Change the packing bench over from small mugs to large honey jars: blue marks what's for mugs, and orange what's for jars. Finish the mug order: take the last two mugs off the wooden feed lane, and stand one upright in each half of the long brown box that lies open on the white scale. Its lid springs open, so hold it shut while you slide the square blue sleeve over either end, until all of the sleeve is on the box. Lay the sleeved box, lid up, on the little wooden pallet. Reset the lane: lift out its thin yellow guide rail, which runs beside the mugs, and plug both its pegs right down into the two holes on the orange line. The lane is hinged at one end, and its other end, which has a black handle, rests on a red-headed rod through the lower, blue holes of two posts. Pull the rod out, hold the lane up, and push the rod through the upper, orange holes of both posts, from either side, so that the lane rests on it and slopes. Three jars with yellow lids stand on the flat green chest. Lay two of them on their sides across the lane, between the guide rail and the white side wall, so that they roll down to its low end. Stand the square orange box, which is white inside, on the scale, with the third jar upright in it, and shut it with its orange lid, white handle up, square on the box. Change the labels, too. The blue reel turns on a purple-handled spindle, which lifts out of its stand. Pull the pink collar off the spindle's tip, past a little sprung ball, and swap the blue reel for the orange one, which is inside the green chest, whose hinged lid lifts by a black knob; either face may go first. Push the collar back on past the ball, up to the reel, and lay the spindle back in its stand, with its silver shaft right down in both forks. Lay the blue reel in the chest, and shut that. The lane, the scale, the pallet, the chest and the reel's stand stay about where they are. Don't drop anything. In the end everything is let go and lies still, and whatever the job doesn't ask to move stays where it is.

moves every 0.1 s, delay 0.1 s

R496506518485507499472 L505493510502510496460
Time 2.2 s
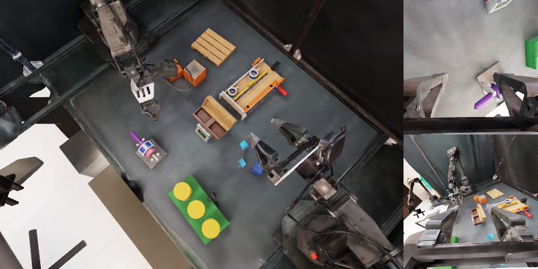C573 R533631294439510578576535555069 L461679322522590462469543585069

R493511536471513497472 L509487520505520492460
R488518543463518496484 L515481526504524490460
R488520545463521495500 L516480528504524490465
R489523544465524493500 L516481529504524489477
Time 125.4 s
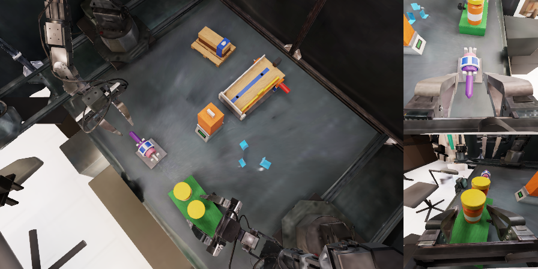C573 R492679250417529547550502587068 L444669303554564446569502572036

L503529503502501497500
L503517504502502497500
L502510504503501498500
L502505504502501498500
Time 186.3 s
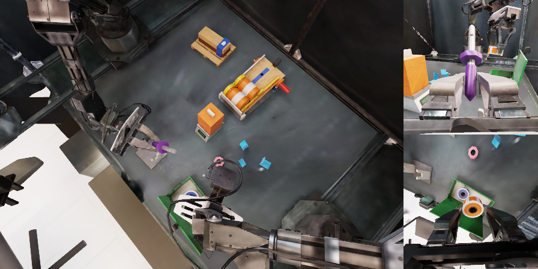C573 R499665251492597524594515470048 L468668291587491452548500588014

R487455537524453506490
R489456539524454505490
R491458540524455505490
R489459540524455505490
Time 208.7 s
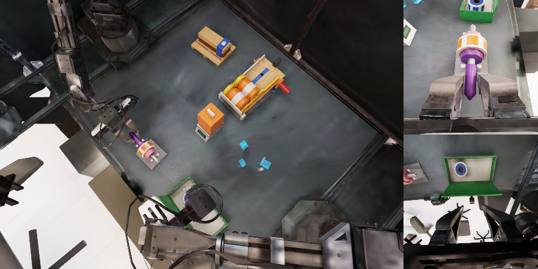C573 R480657236500600500560500420044 L447684300556565448568500573014

L500500500
hold
L499502501
L499502501
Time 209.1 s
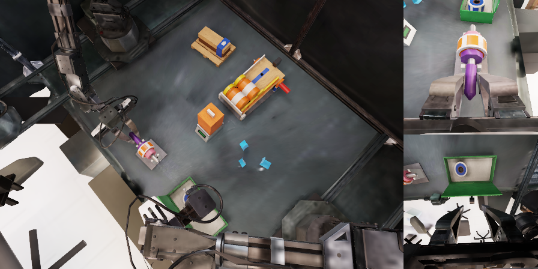C573 R480657236500600500560500420044 L447684300556565448568500574014

L499497503501501500490
L498491505502501501490
L499487506503501501490
L499485507
L500491504
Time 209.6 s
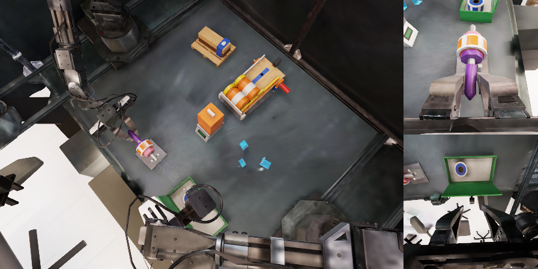C573 R480657236500600500560500420044 L447681301555567450569498573014

L500498503
L501503502
L501504501
L501507502
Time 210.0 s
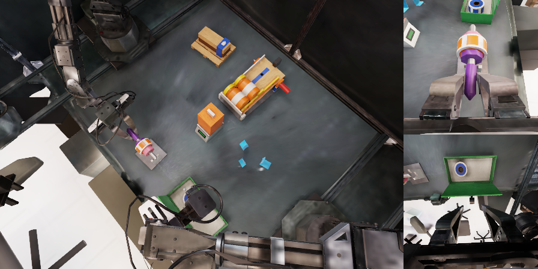C573 R480657236500600500560500420044 L446680301554567449568499573014

L500509503
L501510504
L500508504
L501507504
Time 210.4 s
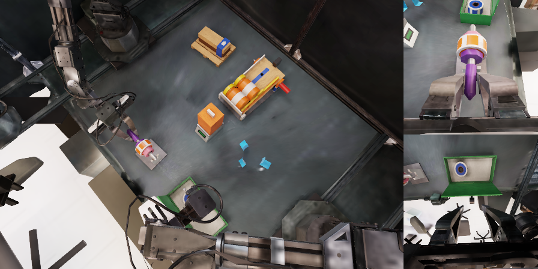C573 R480657236500600500560500420044 L446680301554566449568500573014

L501507505
L500506504
L501507505
L500505504
L500504503
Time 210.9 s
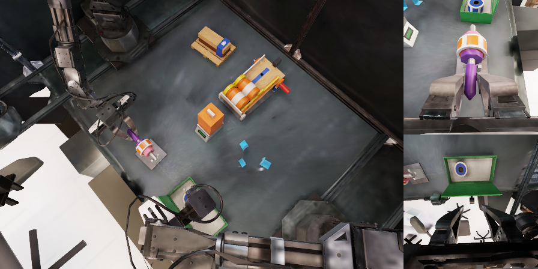C573 R480657236500600500560500420044 L446681301555567449569499573014

L499502501
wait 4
L500501500
L499501500
L498502500500499501490
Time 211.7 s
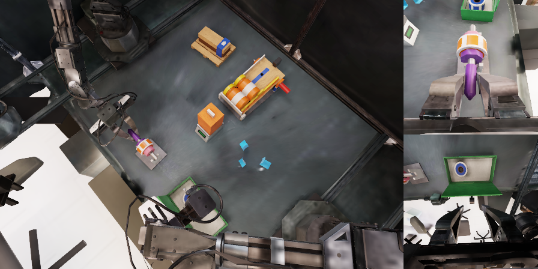C573 R480657236500600500560500420044 L447682302555567450568499573014

L497503499
L498503499
L498502498
L499504498
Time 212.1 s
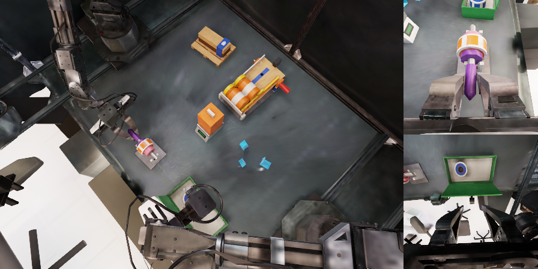C573 R480657236500600500560500420044 L446683302555567451568499574014

L498505498
L499508498
L500508499
L501509499
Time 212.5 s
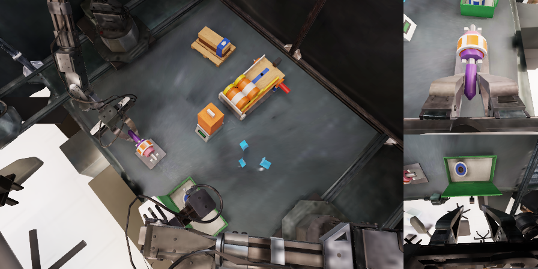C573 R480657236500600500560500420044 L446685302555567450568499574014

L501508498
L501505498
L501503499
L500500500
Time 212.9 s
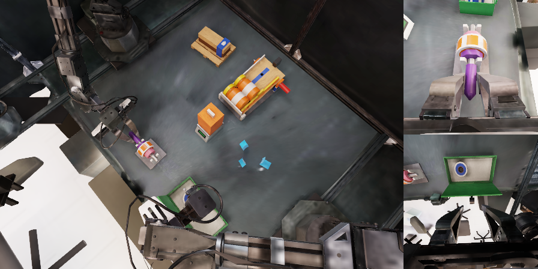C573 R480657236500600500560500420044 L446687301555567450568499573014

L500500500
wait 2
R499499500500500500486 L500500500500500500523
R500499500500500500486 L500500499500500500523
R500500500500500500493 L501500499500500500518
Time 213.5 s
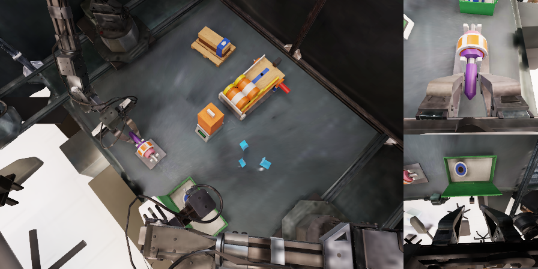C573 R480657236500600500560500420034 L446687301555567450568499573026

hold
hold
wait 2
R500506499 L494488506
R499511499 L488477512
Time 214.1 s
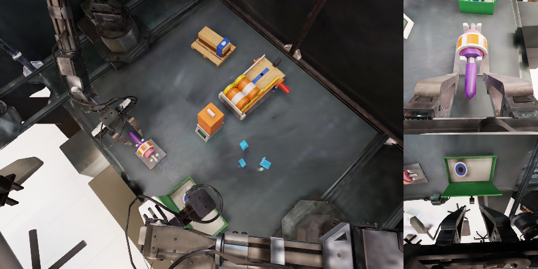C573 R480657236500600500560500420030 L446687302555567450568499573036

R500516500 L489466523
R501518500 L493462532
R502520499 L501463541
R502520499 L505464544
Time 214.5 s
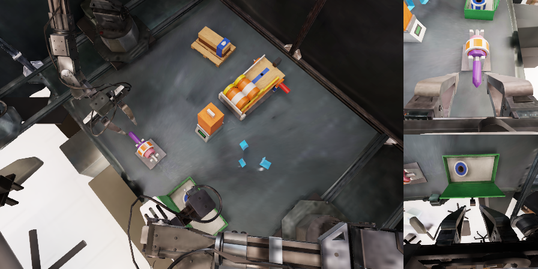C573 R479661237499600500560501420030 L443676309555567450569498573036

R502515499 L507466546
R501509498 L507467546
R502506499 L504480531
R502505499 L501493515
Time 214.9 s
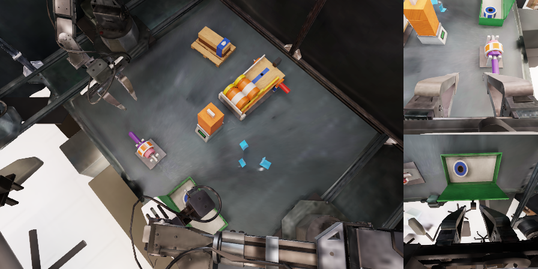C573 R479664237498600500560501420030 L446663324555567450568499573036

R502505499 L500501505
R502505499 L499502502
R502504499 L499502501
R501502499 L499502501
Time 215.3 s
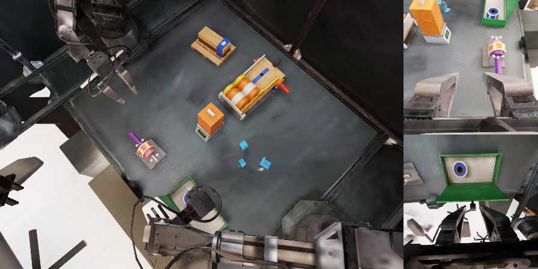C573 R480665236499600500560500420030 L446662326555567450568500574036

L500502501
hold
hold
hold
R500499500500500500470
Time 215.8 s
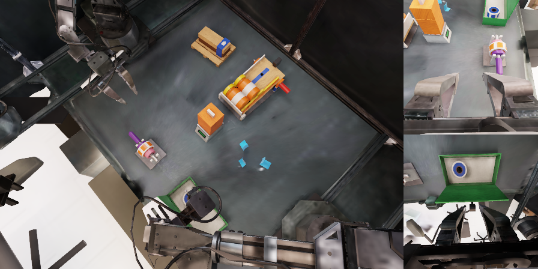C573 R480666236500600500560500420030 L446663326555567450568499573036

R500500500500500500470
R499500500500500500484
R499499500500500500488
R500500500500500500488
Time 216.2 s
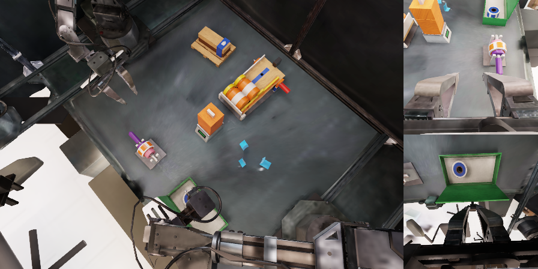C573 R480666236500600500560500420012 L446663326555567450568499573036

R500500500500500500488
R511498510
R522495519
R531497527
R535502530
R534508529
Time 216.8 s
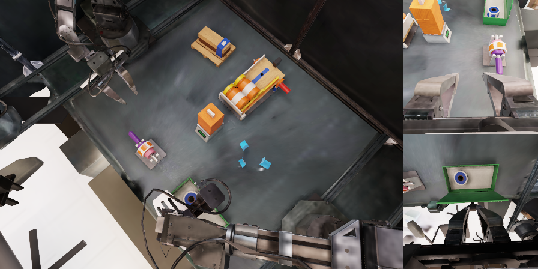C573 R487665241500600500561500421012 L446662326555567450568499573036

R532512527
R530519524
R528523522
R524527520
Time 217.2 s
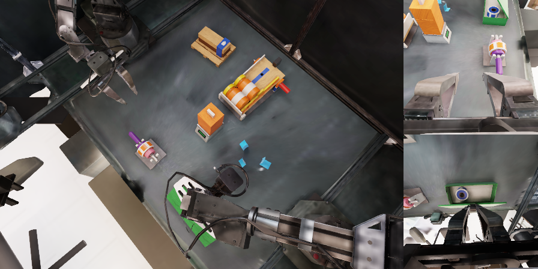C573 R498671250500600500561500421012 L446662326555567450568499573036

R522531517
R517531513
R513531510
R508526507
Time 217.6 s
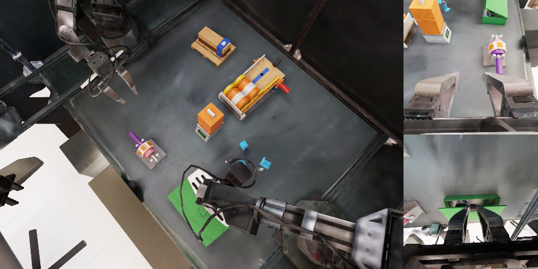C573 R504681255500600500560500420012 L446663326555567450568499573036

R505521505
R503513503
R505509502
R504505501
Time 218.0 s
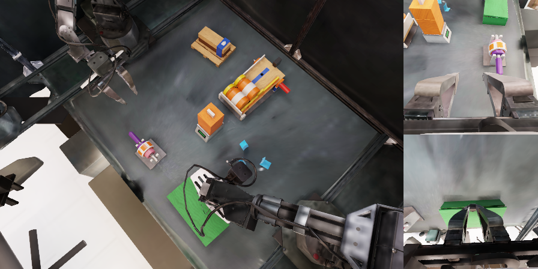C573 R505687256499600500560501420013 L446663326555567450568499573036

R504504501
R504504501
R504504501
R504503501
R504502501
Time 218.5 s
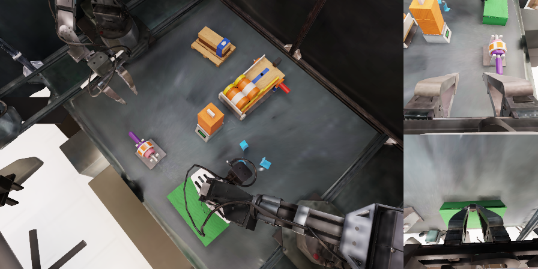C573 R505687256499600500560501420012 L446663326555567450568499573036

R502501502
R502501501
R502501501
R502501501
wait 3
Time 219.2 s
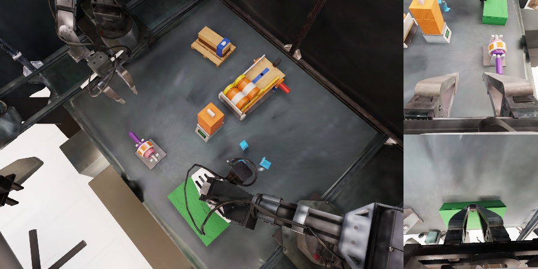C573 R505688256499600500560500420012 L446663326555567450568499573036

hold
R500499500500500499524
R500499500500500499524
R499499499500499500518
R496498499
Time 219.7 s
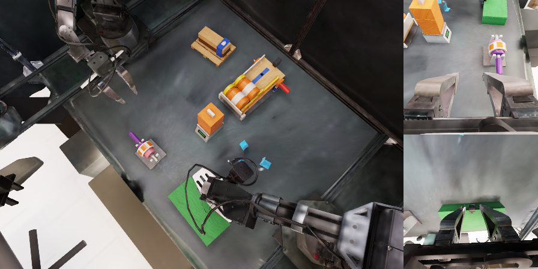C573 R507688256501600499560499420034 L446663326555567450568499573036

R496498500
R497498500
R497498499
R500481500
R503464501
R521458504
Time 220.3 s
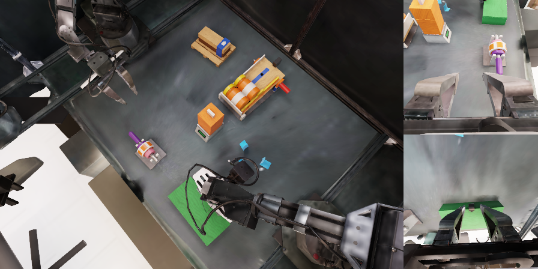C573 R507685256501600499561499420035 L446663326555567450568499573036

R538460507
R552465509
R558469508
R539482505
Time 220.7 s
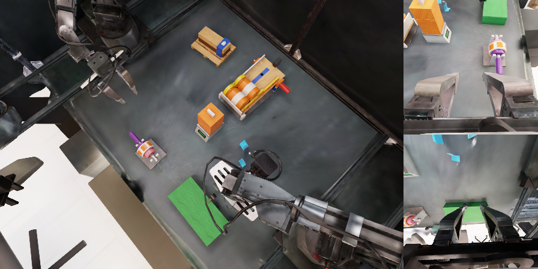C573 R520671258499600500561501421035 L446663326555567450568499573036

R518494502
R505501498
R503502499
R502502499
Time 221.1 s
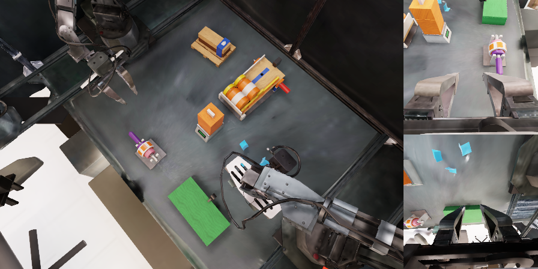C573 R527667259499600500560501420035 L446663326555567450568499573036

R502502499
R501502499
hold
hold
hold
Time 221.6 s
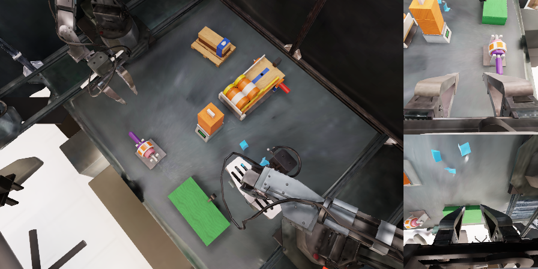C573 R527668259500600500561500420035 L446663326555567450568499573036

hold
hold
hold
hold
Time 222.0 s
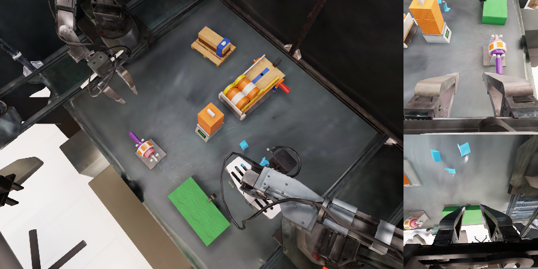C573 R527668259500600500561500420035 L446663326555567450568499573036

hold
hold
hold
hold
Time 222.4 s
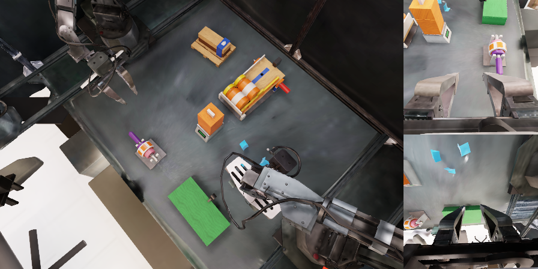C573 R527668259500600500561500420035 L446663326555567450568499573036

done
